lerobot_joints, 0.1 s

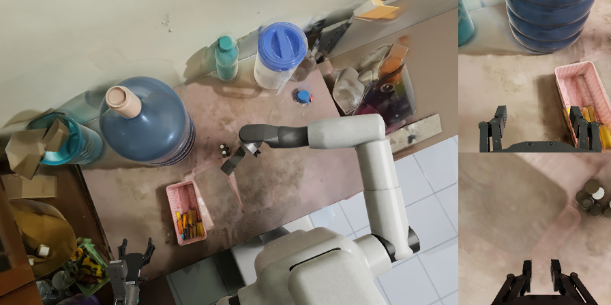R joints 91 13 -110 -83 19 39 64, 405 -26 60, 0 0 -100, 90 44 0, 22. L joints 75 32 -84 -127 -53 33 -52, 259 438 255, 76 -29 -59, -37 -93 -1, 72. Camera 302 96 1226, 10 -4 -99, -40 -92 -1
{"right_j1.pos": 91.1, "right_j2.pos": 13.4, "right_j3.pos": -110.2, "right_j4.pos": -83.4, "right_j5.pos": 19.1, "right_j6.pos": 39.2, "right_j7.pos": 63.9, "right_grip.pos": 31, "left_j1.pos": 74.8, "left_j2.pos": 32.2, "left_j3.pos": -83.5, "left_j4.pos": -126.9, "left_j5.pos": -52.9, "left_j6.pos": 33.5, "left_j7.pos": -52.2, "left_grip.pos": 100}

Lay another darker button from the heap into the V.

{"right_j1.pos": 90.1, "right_j2.pos": 2.1, "right_j3.pos": -109.1, "right_j4.pos": -71.6, "right_j5.pos": 19.4, "right_j6.pos": 37.2, "right_j7.pos": 66.6, "right_grip.pos": 32, "left_j1.pos": 74.8, "left_j2.pos": 32.2, "left_j3.pos": -83.5, "left_j4.pos": -126.9, "left_j5.pos": -52.9, "left_j6.pos": 33.5, "left_j7.pos": -52.2, "left_grip.pos": 100}
